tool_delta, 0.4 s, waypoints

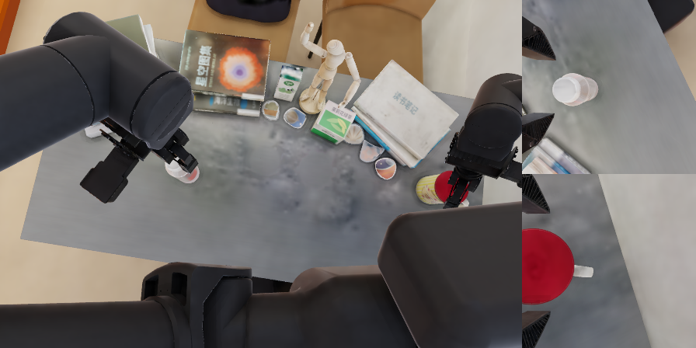R 530 780 59, 40 89 -21, -47 0 -88, 104. L -143 643 116, -4 100 -5, -81 0 58, 65. Camera 883, 5 99 12, 100 -5 0

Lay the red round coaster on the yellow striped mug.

R524499449500499500499 L500500500500500500501
